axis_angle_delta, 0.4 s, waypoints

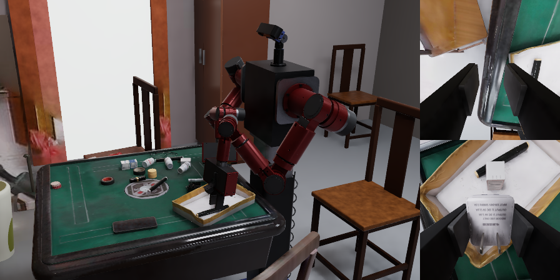R 308 109 92, 16 44 -89, 94 -35 -1, 38. L 424 372 125, 13 2 -99, 17 -99 1, 30. Camera 899 1615 850, -32 -88 -34, -94 34 0

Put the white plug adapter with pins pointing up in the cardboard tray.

right position: 0.1 1.8 -5.5; rotation: -0.63 -0.46 0.63 0.4; gripper: 0.0
left position: -0.1 0.0 -0.1; gripper: 3.0
